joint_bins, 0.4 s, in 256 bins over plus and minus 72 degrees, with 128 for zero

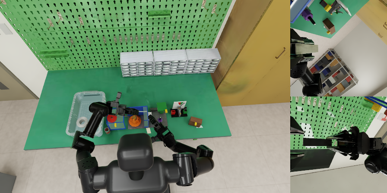R joints -13 -46 65 -95 66 31 -56, 427 -110 261, 62 58 53, -65 1 76, 33. L joints -43 25 -38 -77 56 61 -61, 464 -12 287, -18 -97 -16, -66 0 75, 18. Camera -109 -39 1425, 53 -3 -85, -8 -100 -1

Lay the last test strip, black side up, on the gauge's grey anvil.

128 128 128 128 128 128 128 81 128 128 128 128 128 128 128 9
